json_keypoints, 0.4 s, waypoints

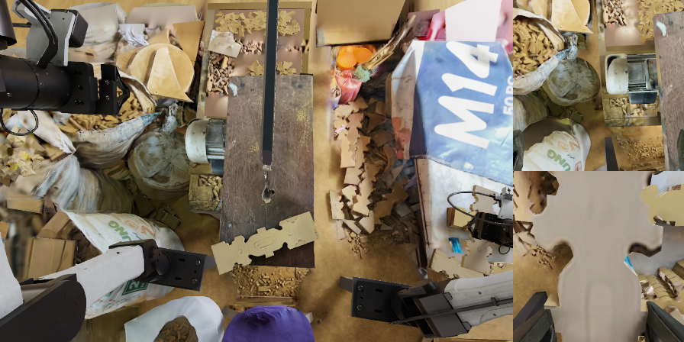R 207 -528 250, 17 -1 -99, -14 -99 -1, 58. L 270 322 708, 46 3 -89, 4 -100 -1, 98. Camera 58 -2 1123, 26 11 -96, 14 -99 -7
{"right": {"points": [187.2, -526.8, 368.3, 212.9, -489.6, 250.5, 201.9, -566.6, 249.5]}, "left": {"points": [215.3, 319.2, 815.1, 272.8, 263.4, 707.9, 267.5, 381.5, 708.8]}}

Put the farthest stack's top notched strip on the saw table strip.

{"right": {"points": [173.8, -414.0, 442.7, 185.3, -381.9, 325.0, 203.5, -428.2, 324.6]}}
